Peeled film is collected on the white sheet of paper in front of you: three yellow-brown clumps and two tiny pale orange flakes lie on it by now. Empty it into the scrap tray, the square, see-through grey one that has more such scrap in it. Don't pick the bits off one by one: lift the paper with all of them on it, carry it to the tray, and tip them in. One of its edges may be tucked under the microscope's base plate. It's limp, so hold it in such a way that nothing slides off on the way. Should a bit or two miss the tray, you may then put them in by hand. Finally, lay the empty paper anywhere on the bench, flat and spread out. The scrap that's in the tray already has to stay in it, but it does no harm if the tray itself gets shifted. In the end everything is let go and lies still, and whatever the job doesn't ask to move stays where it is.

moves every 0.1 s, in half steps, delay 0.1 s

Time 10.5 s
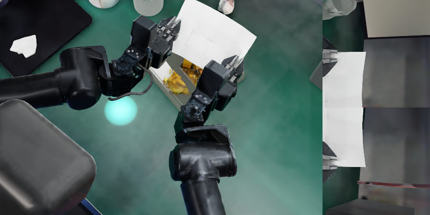C570 R545769375556531576581499441009e522736249 L508769402555531577581500442009e396740340

R479502388474498519492 L479498385471502519493
R479518385471498519492 L475514386470500520493
R479522385471498522492 L479518385470500520493e511524442
R482526388471498522492e506492428 L478522386470500520493e517524437
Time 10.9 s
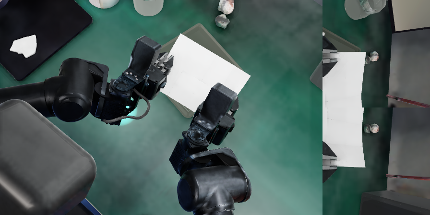C570 R539771352548556568582500442009e530733232 L503770378548556568581501442009e393742335

R483530386470498520492e499492432 L476526388468498519493
R483540386470500520492 L475536395470498520493
R488548388470500520492 L475544395470498520493
R489566398471500519492 L477562406471498519493
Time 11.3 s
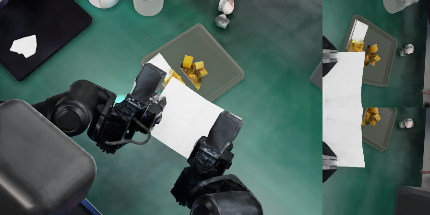C570 R535778329536576554583501444009e531731219 L498777355537576553582500443009e397746323

R491578409471500516492 L480578415471498519493
R492588433483500511492 L482586440484500512493
R498588455494502503492 L487586463e476500495
R495580469 L485576478e477498508
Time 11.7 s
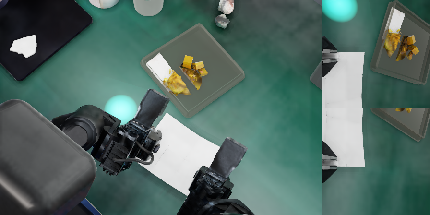C570 R533793314529586543583500444009e531728212 L495793341529586542583499444009e398747315

R495566480 L488562490
R496542493 L494540497
R496528496e483512500 L496526498
R500512500e487510498 L497510500
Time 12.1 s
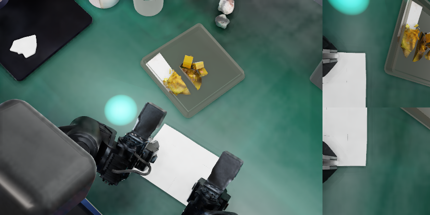C570 R533804310529587541583500444009e529730210 L493804338529586541582500443009e395747315

R499506499 Le498498513
Le498498513
L503498506
L503498506
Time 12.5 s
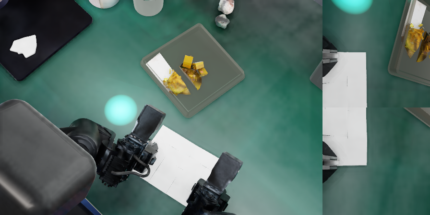C570 R533805310528587541582500443009e527731210 L493805338528587541582500443009e394747316

L503496506
L503496506
L501498504
hold
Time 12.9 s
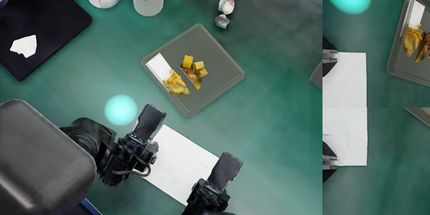C570 R533805310528587541582500443009e527731210 L493804338528587541582500443009e395747317

hold
R500500500500500500522 L500500500500500500523
R500500500500500500522 L500500500500500500523
R500500500500500500517 L500500500500500500517
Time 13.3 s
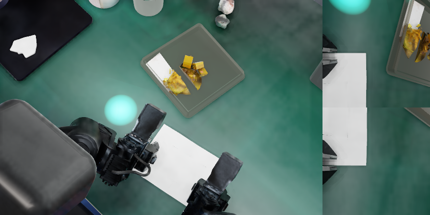C570 R533805310528587541582500443019e527731210 L493804338528587541582500443019e395747317

L500500500499500499505
hold
hold
hold
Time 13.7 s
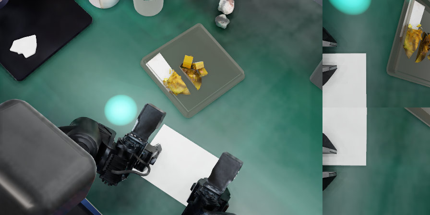C570 R533805310528587541582500443029e527731210 L493805338528587541582500443030e394747317

R500486500500500500506 L500486500500500500506
R500472500500500500506 L500472500500500500506
R507446493506500497518 L490448504504500496518
R515430483510500493516 L481430507510500493516
R522426465514500489520 L460430505512500492520
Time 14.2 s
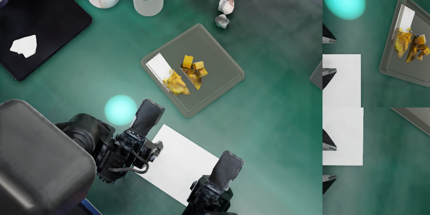C570 R534797310529585543582500443043e529728207 L492796339530585544582500443044e392746318

R524428453514498489513 L448432503513500490513
R520450454509498492507 L450454503512500492507
R515470464507500493500e504460455 L463472496509500495500
R505488479e496482476 L478490494
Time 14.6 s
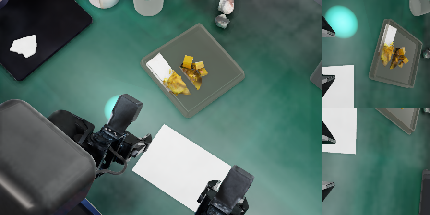C570 R539784302535578552582500443059e533718195 L483783341536577552582500443060e382745318

R497500489 L489502491e491500484
L495504494e496502484
L497504494
L497502497
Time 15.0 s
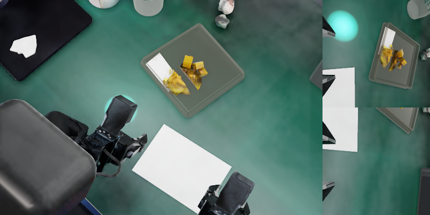C570 R538784301535578552582500443059e532716193 L482783341536577552582500443060e380744317

L497504497
L497502497
hold
hold
hold
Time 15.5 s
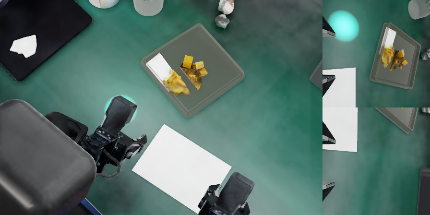C570 R538784301536578552582500443059e532716193 L482783340536578552582500443060e380744317

hold
hold
hold
hold
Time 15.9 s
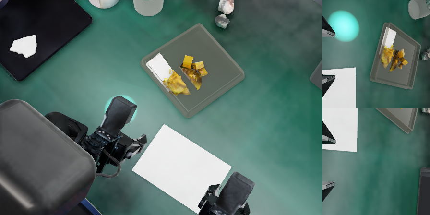C570 R538784301536578552582500443059e532716193 L482783340536578552582500443060e380744317

hold
hold
hold
hold
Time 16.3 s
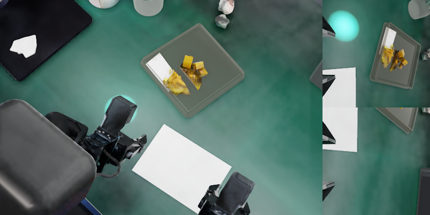C570 R538784301536578552582500443059e532716193 L482783340536578552582500443060e380744317

hold
hold
hold
hold
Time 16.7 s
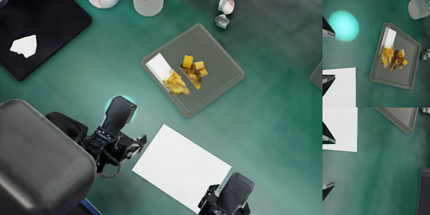C570 R538784301536578552582500443059e532716193 L482783340536578552582500443060e380744317

done
